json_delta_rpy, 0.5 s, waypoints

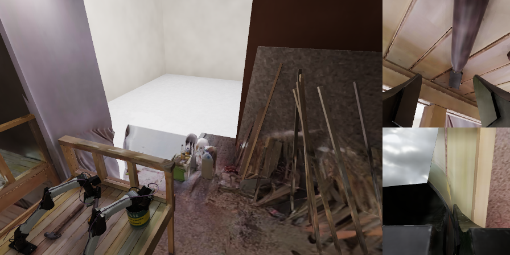R 474 -449 148, 57 0 -82, 0 -100 1, 6. L 458 44 110, 12 -6 -99, -63 77 -13, 74. Camera -380 -1108 1363, 84 30 -45, 34 -94 0

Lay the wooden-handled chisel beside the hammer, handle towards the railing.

{"right": {"position": {"x": 2.7, "y": 0.8, "z": 3.0}, "rotation": {"roll": 0.5, "pitch": -0.5, "yaw": 0.0}, "grip": 0.00}, "left": {"position": {"x": -23.6, "y": 9.4, "z": -26.9}, "rotation": {"roll": 3.6, "pitch": 6.4, "yaw": -0.2}, "grip": 0.87}}
